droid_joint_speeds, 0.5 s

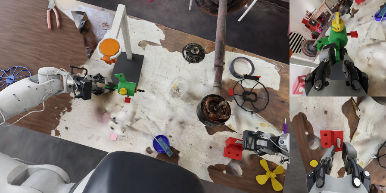R joints -109 69 57 -99 -51 -37 -54, 319 -416 102, -4 38 -92, 100 2 -3, 20. L joints 140 13 -125 -105 64 -20 49, 393 193 181, 23 -95 -19, -79 -7 -61, 9. Camera 203 4 833, 27 7 -96, 26 -97 0

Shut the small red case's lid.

[-0.03, 0.05, -0.03, 0.00, 0.03, 0.04, -0.04, 0.83, 0.04, 0.06, -0.03, 0.23, 0.47, 0.51, 0.30, 1.00]
